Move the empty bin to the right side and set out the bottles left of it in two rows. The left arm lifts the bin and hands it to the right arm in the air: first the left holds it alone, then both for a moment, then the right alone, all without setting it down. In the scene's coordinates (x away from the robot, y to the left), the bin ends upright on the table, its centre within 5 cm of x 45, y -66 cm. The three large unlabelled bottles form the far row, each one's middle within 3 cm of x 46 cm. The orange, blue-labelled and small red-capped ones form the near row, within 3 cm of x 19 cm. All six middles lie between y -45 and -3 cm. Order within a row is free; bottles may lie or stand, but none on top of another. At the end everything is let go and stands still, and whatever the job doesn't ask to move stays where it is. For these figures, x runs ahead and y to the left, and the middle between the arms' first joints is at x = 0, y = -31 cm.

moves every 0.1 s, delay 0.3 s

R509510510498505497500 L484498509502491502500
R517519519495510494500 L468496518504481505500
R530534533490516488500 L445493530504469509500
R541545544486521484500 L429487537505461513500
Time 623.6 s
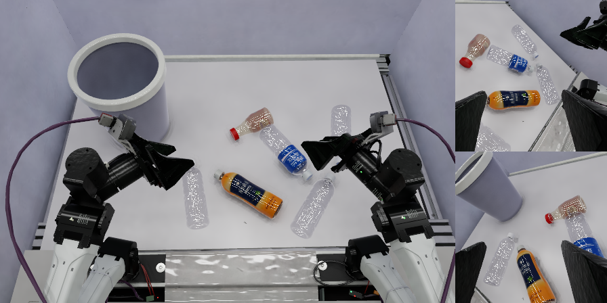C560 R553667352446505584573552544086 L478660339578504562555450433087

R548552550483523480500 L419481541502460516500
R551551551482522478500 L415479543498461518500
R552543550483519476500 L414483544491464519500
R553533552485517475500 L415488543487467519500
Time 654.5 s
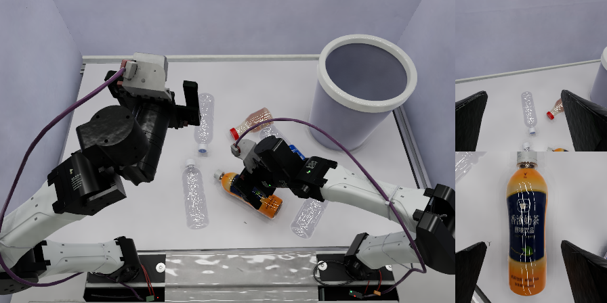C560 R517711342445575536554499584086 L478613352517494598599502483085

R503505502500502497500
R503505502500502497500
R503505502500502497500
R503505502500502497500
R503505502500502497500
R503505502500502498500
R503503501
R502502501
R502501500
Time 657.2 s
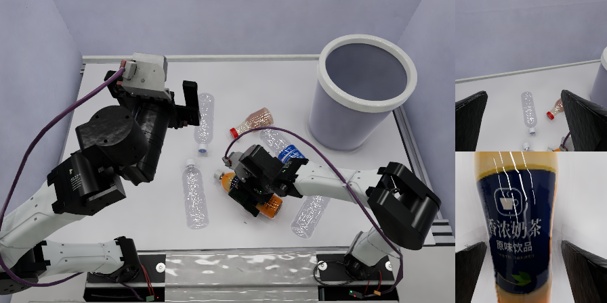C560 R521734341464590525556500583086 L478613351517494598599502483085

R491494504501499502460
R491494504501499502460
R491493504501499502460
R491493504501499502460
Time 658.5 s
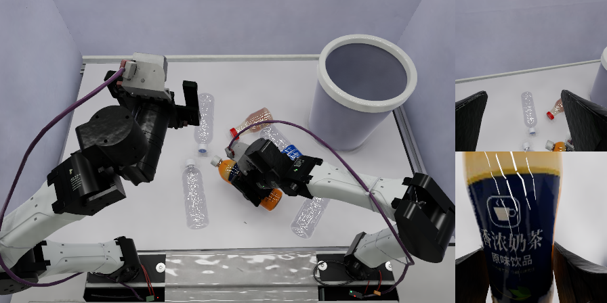C560 R517713344448576538556498583059 L478613351517494598599502483085

R501505497
R501504497
R501503498
R500503498
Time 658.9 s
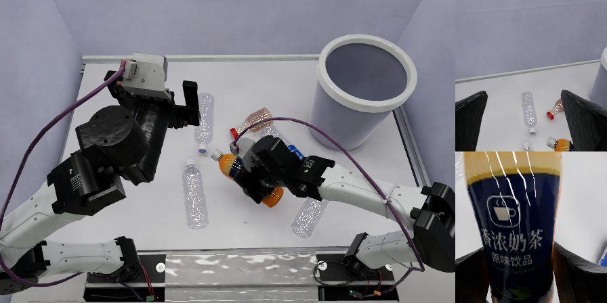C560 R517712343447576538556498583059 L478613351517494598599502483085

R500503498
R500503498
R500503498
R500503498
R500503498
R500502498
R500501498
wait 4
R507504496495512500490 L500518499497503498500
R514508492490525500490 L501536498494505497500
R520511489486537501490 L502563496489507495500
R525513489485544500490 L503577494486509492500
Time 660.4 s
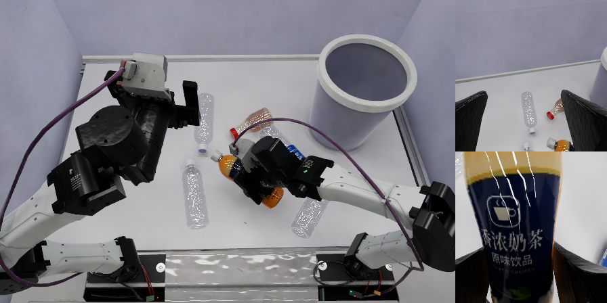C560 R517712343448577537557499582059 L478613351517494598599502483085

R526514490487548500490 L505589494482509490500
R526514492489549500490 L507593493479509488500
R524517494492549498490 L509593492476507487500
R523521496494549496490 L509594491473505486500
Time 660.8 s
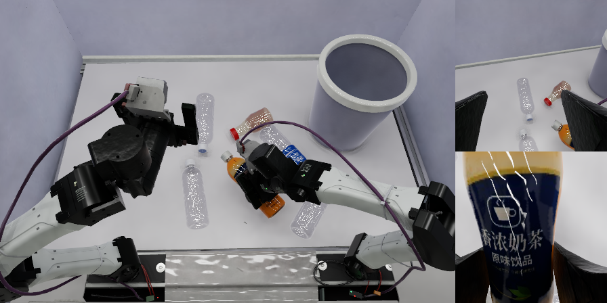C560 R521717339462583541580508559059 L476635350522504597598497478085

R520528499497544492490 L509594491471502486500
R518532501498539490490 L508597490468499487500
R513527505500527489490 L507597489465495488500
R508521508501518490490 L506596488463492489500
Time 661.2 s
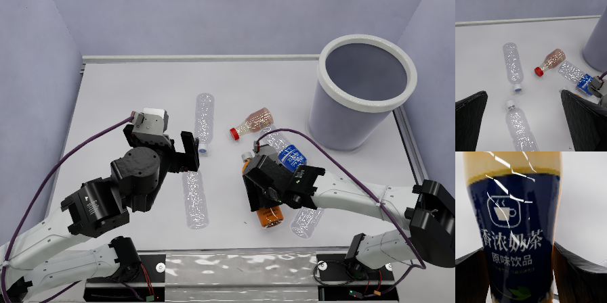C560 R526723335483588545597508522059 L477663348527523594596483477085

R503507510503511494490 L505589489463489492500
R500497510504506498490 L504584489464487495500
R500491509505504499528 L503567490469487496500
R500491508504503499528 L502553490473488497500
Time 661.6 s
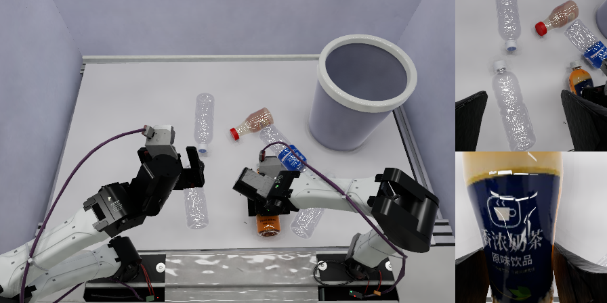C560 R529734334503591542600496502059 L478691346524551583595472490085

R500491508504503499527 L500532492482491497500
R500491508504502499500 L500516495490493497500
R500474508507502506500 L499506496495496497500
R500456508511502512500 L498503497496497498500
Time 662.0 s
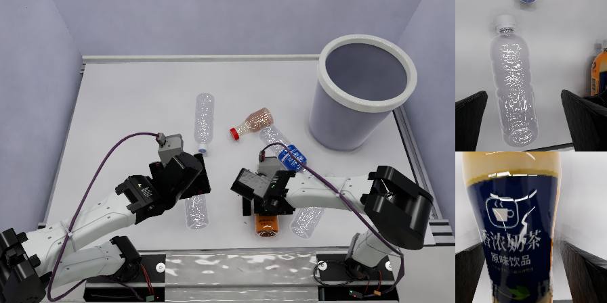C560 R529734334503590543600497500086 L479710344515573567596473508085

R502438515514496517500 L497503498497498499500
R507429520517489518500 L497503498497498500500
R517443534516485508500 L496503498497497500500
R523460545515483499500 L496503499497497500500
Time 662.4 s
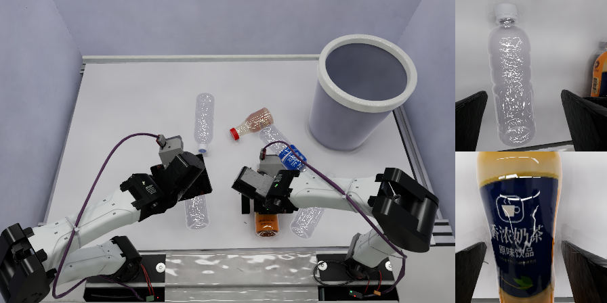C560 R527726335493588548600507501086 L479711344516574566595471510085

R524481555511481490500 L496503499497497500500
R522490559510479486500 L496503499498498500500
R518493563510476484500 L496503499498498500500
R514493566510474484500 L496503499498498500500
